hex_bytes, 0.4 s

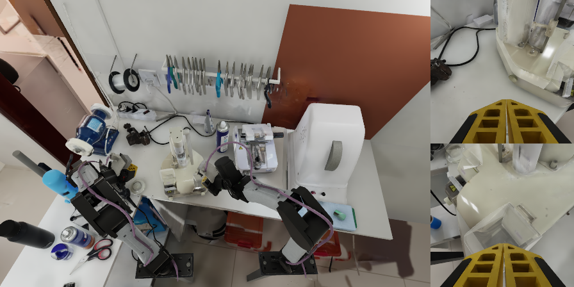R -38 901 396, -65 67 35, 48 1 88, 0. L -326 863 431, 65 47 59, 67 0 -74, 0. Camera 1000, 0 84 54, 100 0 0

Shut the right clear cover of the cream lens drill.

7D77FF81E7EC7EE812FF5800800800800800800FFF
